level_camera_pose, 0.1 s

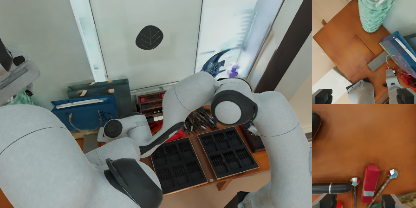R -176 898 516, -6 94 35, -99 -10 8, 50. L -414 458 395, 0 100 0, 48 0 88, 78. Camera 965, 0 76 65, 100 0 0
R456724379494594535401490508050 L396614349500600500548500588078

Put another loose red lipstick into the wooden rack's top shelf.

R453727379493594535401489509050 L397614349500600500548500588078
